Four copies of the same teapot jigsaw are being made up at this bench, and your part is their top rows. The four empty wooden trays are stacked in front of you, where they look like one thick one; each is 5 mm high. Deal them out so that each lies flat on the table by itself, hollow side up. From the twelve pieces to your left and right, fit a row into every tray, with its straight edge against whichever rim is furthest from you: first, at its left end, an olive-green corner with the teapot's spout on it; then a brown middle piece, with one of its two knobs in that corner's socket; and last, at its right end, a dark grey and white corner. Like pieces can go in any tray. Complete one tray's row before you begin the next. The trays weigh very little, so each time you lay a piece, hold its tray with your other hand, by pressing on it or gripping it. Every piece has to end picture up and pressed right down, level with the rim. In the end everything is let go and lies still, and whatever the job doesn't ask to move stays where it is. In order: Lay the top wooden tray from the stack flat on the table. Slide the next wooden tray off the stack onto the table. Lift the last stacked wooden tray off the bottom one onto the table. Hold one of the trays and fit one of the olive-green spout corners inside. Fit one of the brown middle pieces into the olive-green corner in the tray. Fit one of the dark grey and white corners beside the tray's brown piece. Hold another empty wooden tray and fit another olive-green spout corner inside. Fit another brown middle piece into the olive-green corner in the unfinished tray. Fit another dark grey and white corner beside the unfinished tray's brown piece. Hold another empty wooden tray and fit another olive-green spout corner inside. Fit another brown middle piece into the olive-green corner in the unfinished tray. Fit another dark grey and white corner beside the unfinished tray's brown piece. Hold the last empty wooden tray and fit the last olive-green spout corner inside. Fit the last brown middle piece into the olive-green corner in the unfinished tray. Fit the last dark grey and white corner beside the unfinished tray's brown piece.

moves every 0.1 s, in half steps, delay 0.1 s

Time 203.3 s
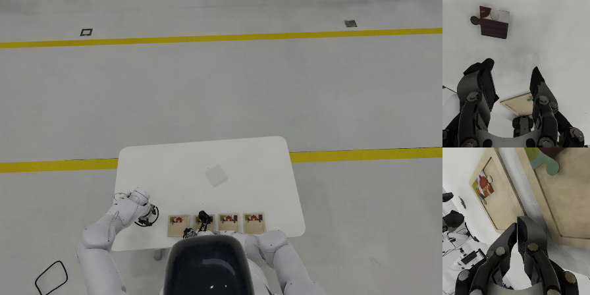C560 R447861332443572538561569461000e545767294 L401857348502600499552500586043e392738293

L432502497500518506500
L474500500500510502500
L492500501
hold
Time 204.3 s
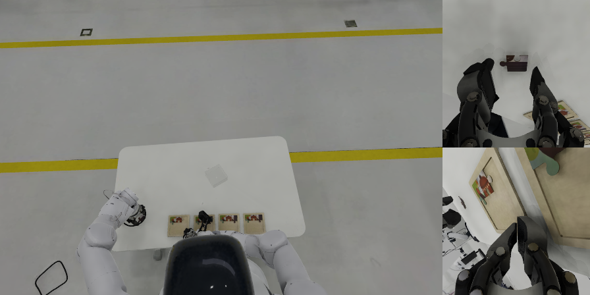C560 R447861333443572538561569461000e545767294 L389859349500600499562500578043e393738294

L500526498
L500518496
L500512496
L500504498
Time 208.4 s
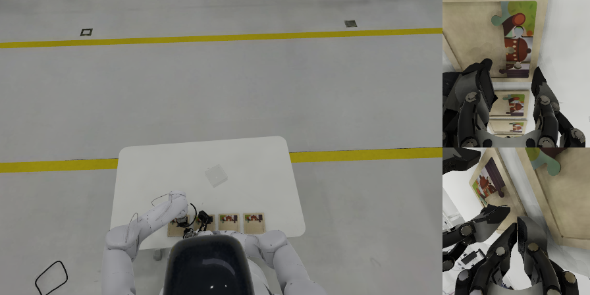C560 R447861333443572538561569461000e545767294 L447861346501600498498502600045e409751295

R504504498 L492502503500500500467
R504504498 L496508502500500500481
R504504498 L496512500
R504504498 L498510502e511494509
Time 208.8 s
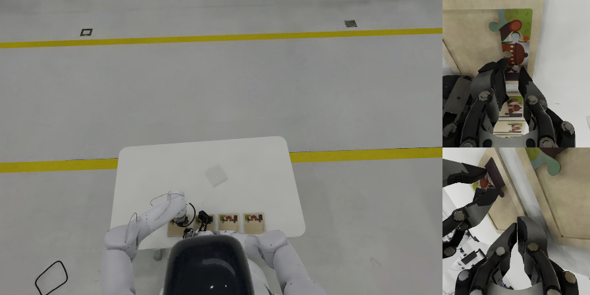C560 R447861333443572538561569461000e545767294 L446861347501600499498501600011e408750295

R504504498 L498506506e515492511
R504504498 L489506507
R504504498 L484504503
R502502498 L486486503500498502521
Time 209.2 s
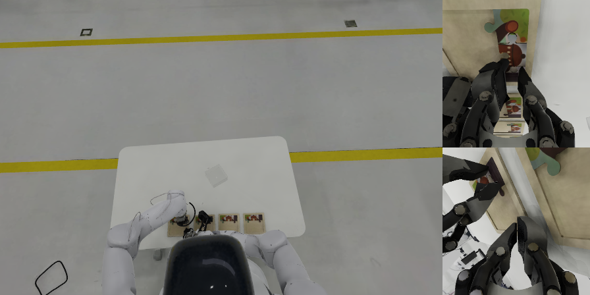C560 R447861333443572538561569461000e545767294 L446862348502600498498502600010e409749296

R502502500 L486470501500498504521
L494476502500500502514
L502490506
hold
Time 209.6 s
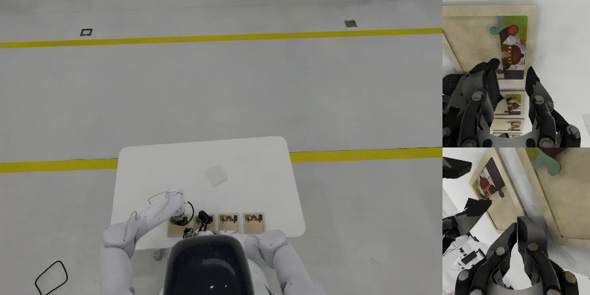C560 R447861333443572538561569461000e545767294 L444859348500600498498502600031e407748296

hold
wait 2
L506506498502500500479
R502504498 L513514493502500500479
R502504498 L511520489500500500487
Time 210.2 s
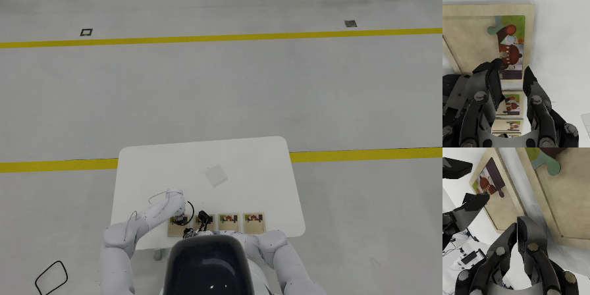C560 R447861333443572538561569461000e545767294 L444859348500600499497501600018e407748296

R502504498 L505520490
R502504498 L498512500
R502504498 L497506508
R504504498 L498502506
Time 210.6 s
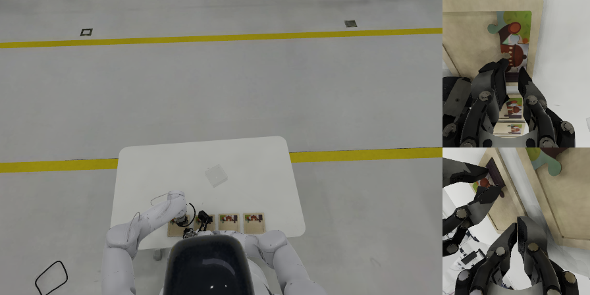C560 R447861333443572538561569461000e545767294 L445862347501600499498501600011e409749296

R504504498 L496502504
R502502498 L496486502500500500521
R502502500 L496470500500500500521
L498476502500500500513
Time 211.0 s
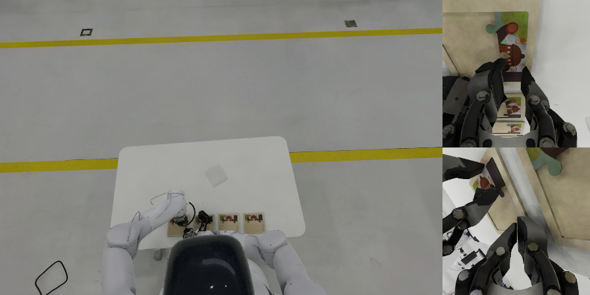C560 R447861333443572538561569461000e545767294 L445860348500600498498502600024e409749296

L500490504
hold
hold
R498494502 L498492500
R496486504 L498484500
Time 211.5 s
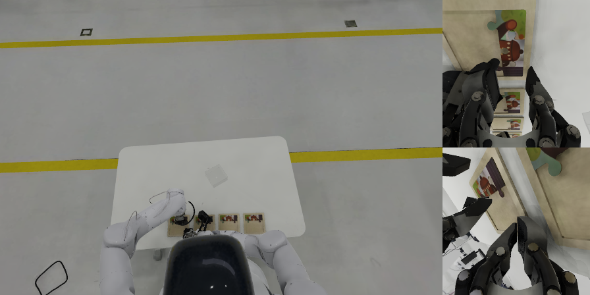C560 R447861333443573538561569461000e545767294 L445858348500600499498501600031e406747296

R496484504 L465458490500520500500
R496482506 L435436478502538500500
R508468507500500500500 L396420469504552500540
R518454507 L380414460502564500540
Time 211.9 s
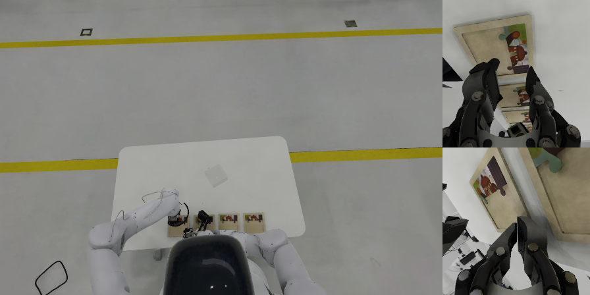C560 R448860332444574537563567460000e547766296 L436848345501600499518501598037e395739294

R545438513496502496540 L372416459502564500540
R571432515495502492540 L377422458502562500540e419396449
R603424521493500487540 L406448468500546500539e452412467
R627424520491500485540 L433468480500530502524
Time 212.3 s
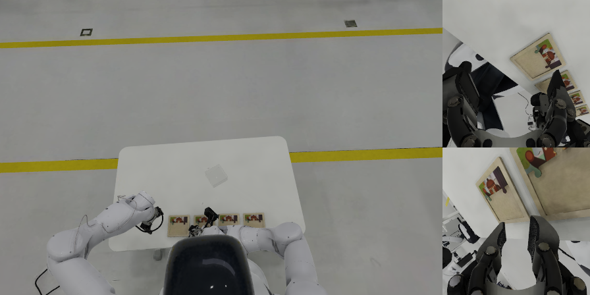C560 R460850332449579533567561457036e560760300 L413833336501600500560499580096e377723284

R640426527491502483540e625446496 L470486492500514502509
R647432524489502481540e617448482 L488496497
R647446524489502483540 Le509478513
R649460524489502483527 Le511474515
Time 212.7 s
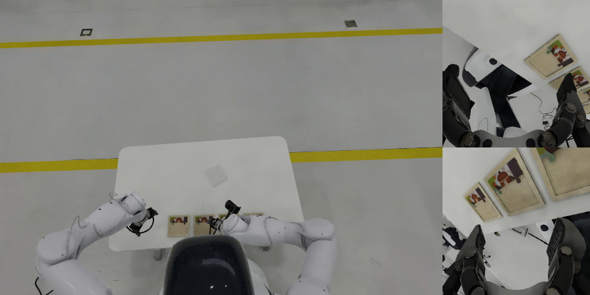C560 R489839334462589525575546452093e583749300 L408830334501600500568500574112e374717282

R651476524489502481513 L494498502
R651484522491502481500
R651488522491502479500
R651490520489502479500 Le513476515
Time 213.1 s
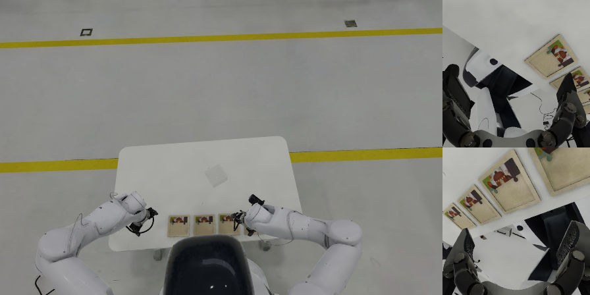C560 R521836336475596515581529449112e598738295 L407830335500600500568500573112e375714284

R649490522489502479500 Le515472517
R653492524489502479500 L496498504
R639492523491502481500
R629492521493502482500
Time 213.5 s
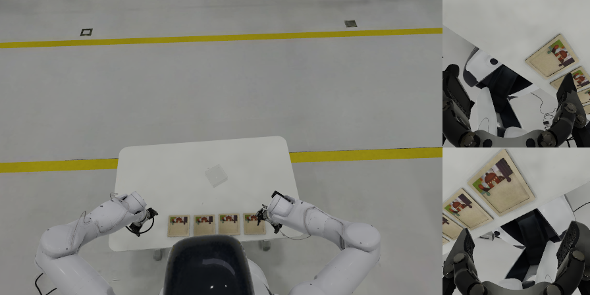C560 R551836338490599505584511447112e606729291 L407830334500600500568500573112e377712286

R597492516495500488500 Le513478515
R573492515497502490500 Le515474515
R539492513e497476508 L494498502
R517494511e495478512
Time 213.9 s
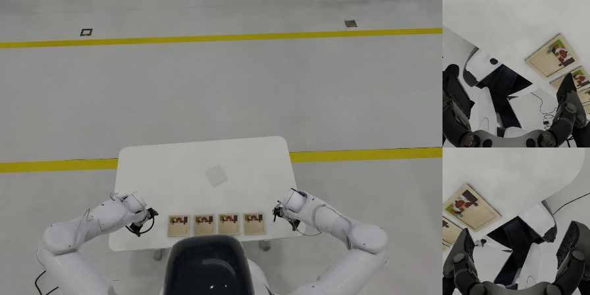C560 R571836339499600500584501445112e608725289 L407831334500600499568500573112e379710288

R503492510
R497494510
R493494508
R493494508
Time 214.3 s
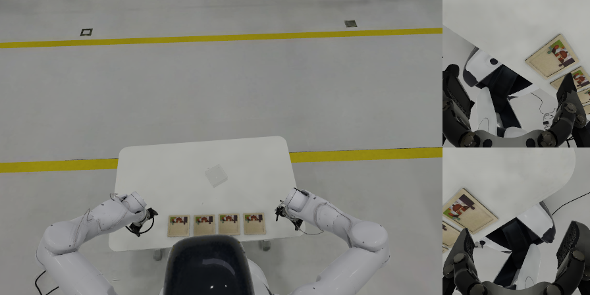C560 R573835340500600500583500445112e608722290 L407831334500600499568500573112e379709288

R493496508
R494496506
R494496504
R496496504
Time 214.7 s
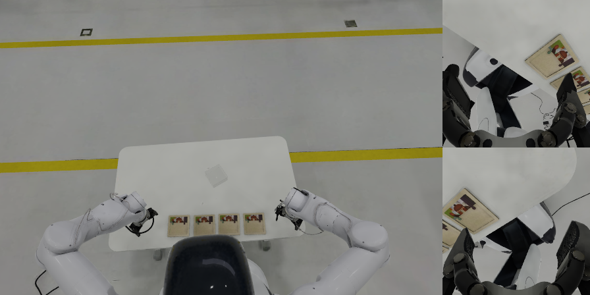C560 R572835340500600501584500445112e608722290 L407831334500600499568500573112e379709288

R498498502
hold
hold
hold
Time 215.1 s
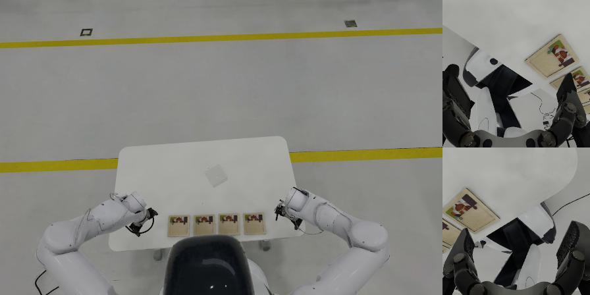C560 R572835341500600501584501445112e608722290 L407831334500600499568500573112e379709288

hold
hold
hold
hold
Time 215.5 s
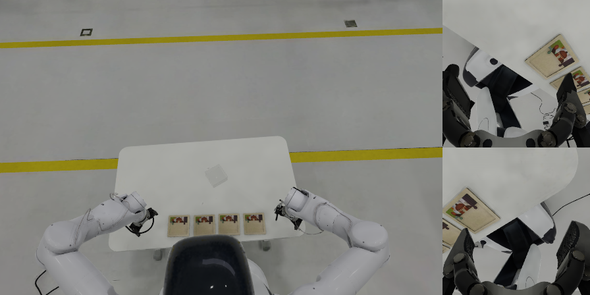C560 R572835341500600501584501445112e608722290 L407831334500600499568500573112e379709288

hold
hold
hold
hold
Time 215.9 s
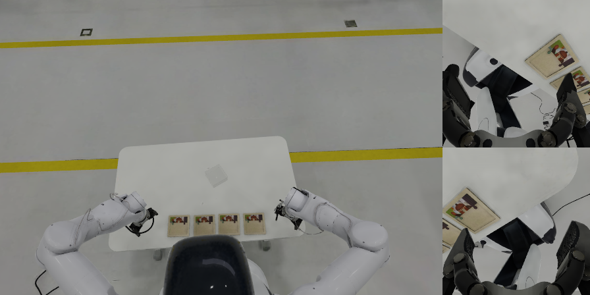C560 R572835341500600501584501445112e608722290 L407831334500600499568500573112e379709288

done
